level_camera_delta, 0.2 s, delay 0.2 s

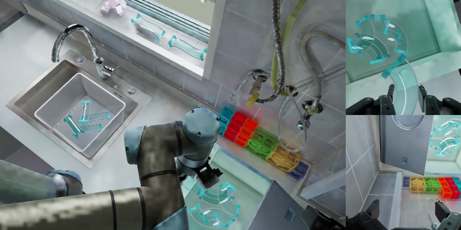R 316 527 40, 30 87 38, -82 3 57, 88. L 39 763 195, -6 99 -9, -83 -10 -55, 39. Camera 1156, 0 88 47, 100 0 0

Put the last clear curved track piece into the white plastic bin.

L580527448493517502461
